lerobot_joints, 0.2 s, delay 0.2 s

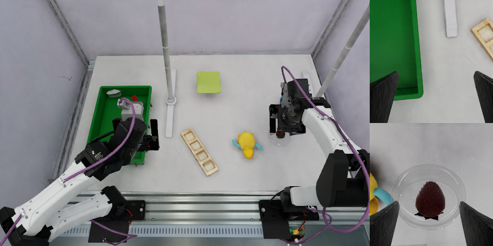R joints 0 79 57 -48 0 3, 269 -305 100, 34 -1 -94, -5 -100 -1, 68. L joints -46 45 47 -43 -31 -28, 211 193 201, 81 -12 -57, -9 -99 7, 85. Camera -171 20 941, 50 4 -87, 1 -100 -4
{"right_j1.pos": 0.1, "right_j2.pos": 78.5, "right_j3.pos": 56.5, "right_j4.pos": -47.6, "right_j5.pos": 0.5, "right_j6.pos": 2.9, "right_grip.pos": 80, "left_j1.pos": -46.4, "left_j2.pos": 45.3, "left_j3.pos": 47.2, "left_j4.pos": -43.2, "left_j5.pos": -30.7, "left_j6.pos": -28.1, "left_grip.pos": 100}

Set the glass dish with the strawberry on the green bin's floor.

{"right_j1.pos": 24.6, "right_j2.pos": 92.9, "right_j3.pos": 75.3, "right_j4.pos": -54.1, "right_j5.pos": 6.0, "right_j6.pos": 18.5, "right_grip.pos": 68, "left_j1.pos": -46.4, "left_j2.pos": 45.3, "left_j3.pos": 47.2, "left_j4.pos": -43.2, "left_j5.pos": -30.7, "left_j6.pos": -28.1, "left_grip.pos": 100}
